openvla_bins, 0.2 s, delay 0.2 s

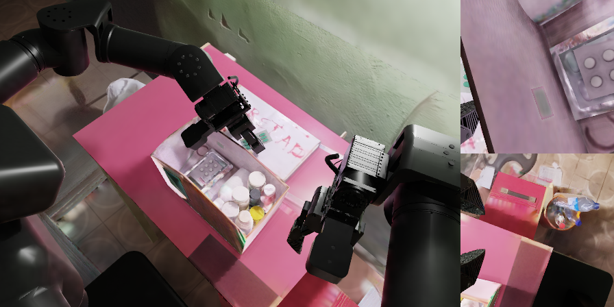R 152 186 653, -6 65 76, -91 -34 22, 44. L 69 -38 985, 38 30 88, -44 -78 46, 53. Camera 876, -1 -51 -86

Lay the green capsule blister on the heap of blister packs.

128 128 128 128 128 128 120 127 128 127 129 128 129 93
